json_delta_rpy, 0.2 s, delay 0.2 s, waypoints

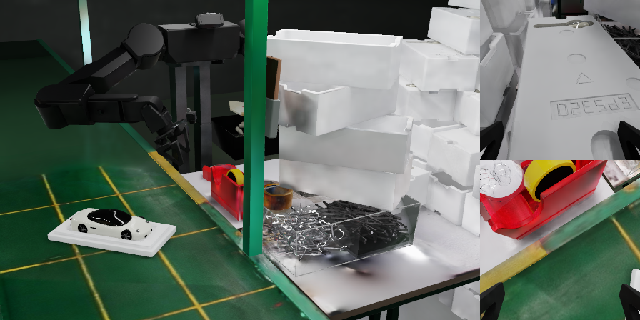R 352 -189 178, 24 47 -85, 86 -51 -4, 98. L 370 390 141, 94 5 -33, 5 -100 -1, 99. Camera 1963 -721 793, -86 38 -35, 41 91 0

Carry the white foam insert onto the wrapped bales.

{"right": {"position": {"x": -0.6, "y": 0.0, "z": -0.6}, "rotation": {"roll": -0.1, "pitch": -0.5, "yaw": -0.3}, "grip": 1.00}, "left": {"position": {"x": -2.9, "y": -2.4, "z": 1.4}, "rotation": {"roll": -0.7, "pitch": -0.6, "yaw": 0.3}}}
